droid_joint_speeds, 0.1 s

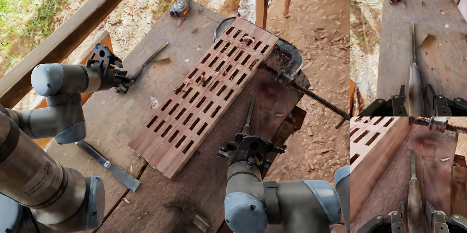R joints 9 -87 -151 -47 53 114, 259 -133 27, 63 -11 -77, -18 -98 0, 42. L joints -75 -106 -152 14 63 42, 449 256 24, 50 -34 -80, -56 -83 0, 42. Camera 68 -1 751, 33 10 -94, 13 -99 -6

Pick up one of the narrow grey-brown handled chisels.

[0.00, -0.04, -0.01, 0.06, 0.00, 0.00, 0.53, 0.00, -0.05, 0.00, 0.05, 0.00, 0.00, 0.52]
